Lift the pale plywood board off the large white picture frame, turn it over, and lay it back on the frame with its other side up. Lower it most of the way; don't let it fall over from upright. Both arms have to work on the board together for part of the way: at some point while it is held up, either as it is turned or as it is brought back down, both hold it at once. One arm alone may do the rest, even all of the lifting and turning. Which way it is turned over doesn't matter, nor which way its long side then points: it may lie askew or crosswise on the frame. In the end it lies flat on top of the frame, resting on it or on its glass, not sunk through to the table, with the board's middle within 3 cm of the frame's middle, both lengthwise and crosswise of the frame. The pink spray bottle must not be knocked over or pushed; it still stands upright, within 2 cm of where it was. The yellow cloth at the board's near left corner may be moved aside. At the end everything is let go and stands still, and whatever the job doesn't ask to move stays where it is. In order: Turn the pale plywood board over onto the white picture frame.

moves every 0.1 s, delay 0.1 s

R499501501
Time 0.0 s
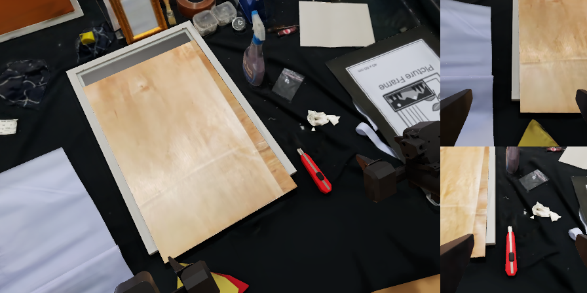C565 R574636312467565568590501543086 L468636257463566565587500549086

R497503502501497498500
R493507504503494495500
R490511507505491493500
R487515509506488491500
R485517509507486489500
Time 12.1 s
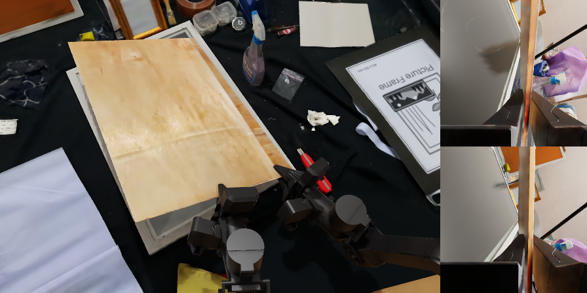C565 R531673317434509574524409532002 L499659301479530593526410534002

R495494497499503507498 L498487501499503507498
R494494496500504508498 L497484501500504508498
R493494496500504509498 L497485500500504508498
R494494497500503507498 L498487500500503507498
R494494497500502506498 L498486500500502507498
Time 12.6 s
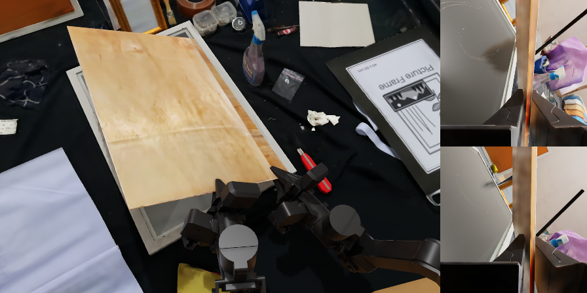C565 R528671315438502579537413532002 L497653302481529594539414534002

R492493497499502507498 L498485500500503507498
R491492496499502508498 L497483499500503507498
R491493496499502508498 L497483499499503508498
R495494498500502506498 L499488500499502506498
R493494497499500505498 L498488498499500505498
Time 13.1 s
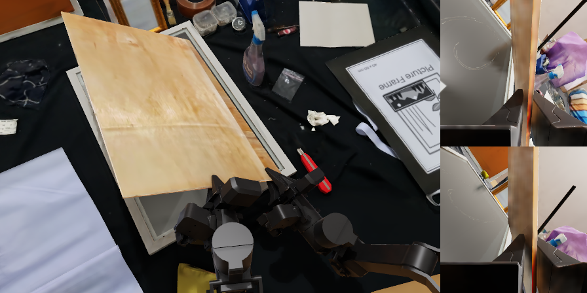C565 R525668313441496581548418531002 L496647302481529594550420534002

R491494495498499506498 L497487496499499506498
R488493494498499507498 L496484495498499507498
R489493495498499507498 L497485496498499507498
R488494495498498506498 L496486495498498506498
R487495495497497506498 L495489494497498506498
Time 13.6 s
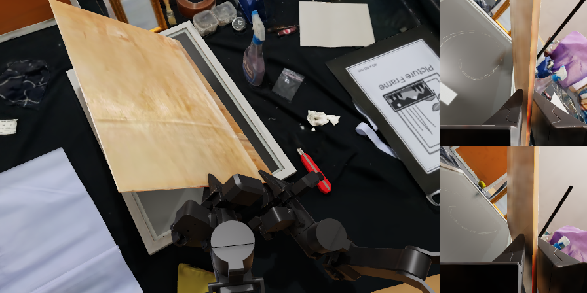C565 R520666311441493580556425535002 L494641300477530593557427538002

R486496494497497506498 L495489494497497506498
R486496494497497506498 L495488494498497506498
R491497496499498504498 L497492496499499504498
R490496497499498504498 L497494496499499503498
R488499496498497504498 L494494496498498503498
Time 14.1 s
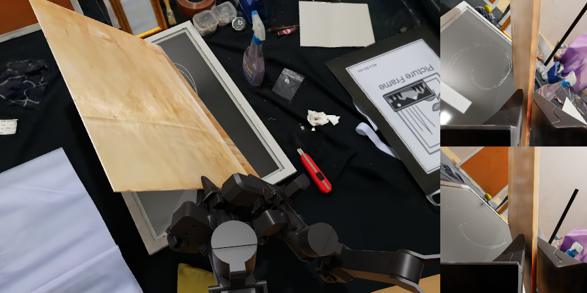C565 R514665308438491578560431540002 L491637297471532590562434543002

R485497495498497505498 L493493495498497504498
R486498496498497504498 L493494495498497504498
R487498496498497504498 L493494495498497504498
R486498495498497504498 L492495495498497504498
R485499496498497503498 L492496496498497504498
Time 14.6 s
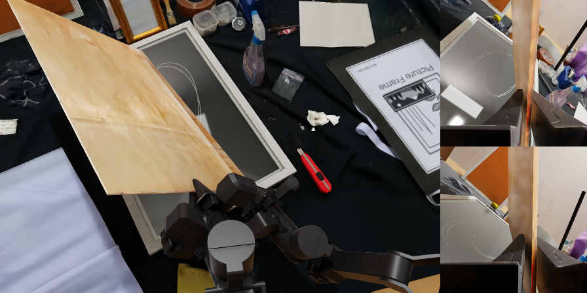C565 R508664306435490575563438546002 L487635295464534587563441550002

R485499497498497503498 L491496496498497504498
R485500497498497503498 L492495497498498503498
R485500496498497504498 L492495496498498503498
R489500497498498502498 L495496497
R490501499498498502498 L495498498499498502498
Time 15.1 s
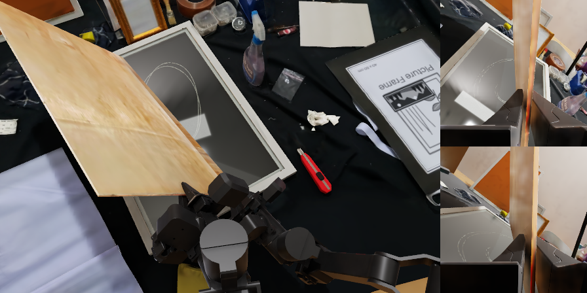C565 R500665304431489572564443552002 L482634293458535584564446555002

R488501498498498502498 L492497499499498503498
R485501498498497503498 L491497498498498503498
R485502497498497503498 L490498498498498503498
R485501497498497503498 L491496498499497503498
R490500499 L494497499
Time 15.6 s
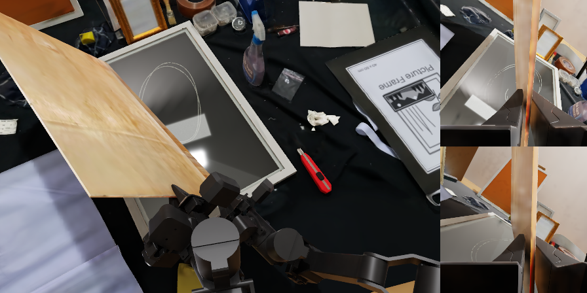C565 R494666302429488569564448557002 L477633292453536581564451559002

R491501499499499501498 L495498499499499501498
R490501499498498501498 L493499499498499501498
R488501499498498502498 L492498500498499502498
R489502499 L493498500499499502498
R490502498499499501498 L494498500499499501498
